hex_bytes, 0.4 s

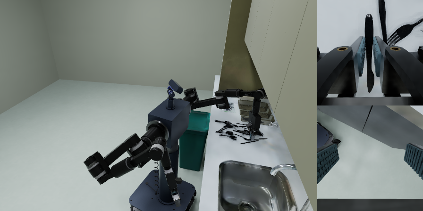R 92 942 727, 24 96 -12, 16 -16 -97, 84. L 683 937 1242, 10 99 0, -7 1 100, 11. Base. Head 47 35. Camera 1005, 0 47 88, 100 0 0

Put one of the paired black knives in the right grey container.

8008008008008008000007FD7FF7878017FE800E6D800800800800800
